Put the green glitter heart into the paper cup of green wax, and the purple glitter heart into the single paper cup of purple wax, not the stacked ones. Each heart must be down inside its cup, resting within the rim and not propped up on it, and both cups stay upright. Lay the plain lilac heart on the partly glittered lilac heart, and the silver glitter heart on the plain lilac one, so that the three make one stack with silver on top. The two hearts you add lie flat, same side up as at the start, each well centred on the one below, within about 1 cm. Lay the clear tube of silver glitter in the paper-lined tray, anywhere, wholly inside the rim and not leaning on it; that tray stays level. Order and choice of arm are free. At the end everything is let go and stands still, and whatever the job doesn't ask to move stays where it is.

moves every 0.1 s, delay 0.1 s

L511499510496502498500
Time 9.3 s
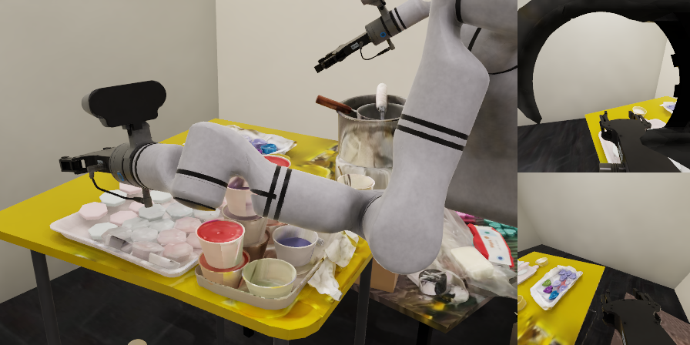C523 R532583602419556520523498597062e620552538 L428584448437525574577502564062e532575377

L523497520492505496500
L518495515494505498500
L515495514494504499500
L521499519491504496500
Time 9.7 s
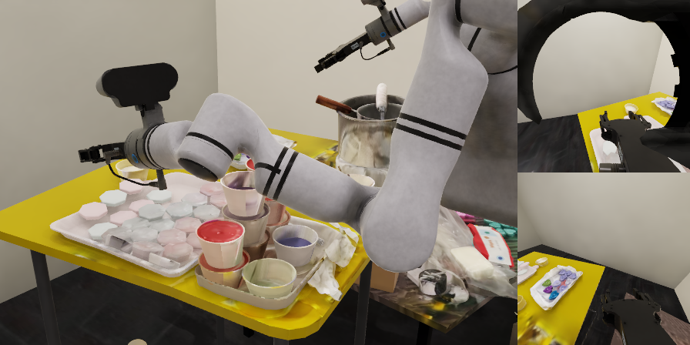C523 R532583602419556520523498597062e620552538 L435583453442534574579502561062e530574377

L525496525491506497500e484493496
L523495524491506497500e481491498
L522498522490506497500
L525497526490507497500
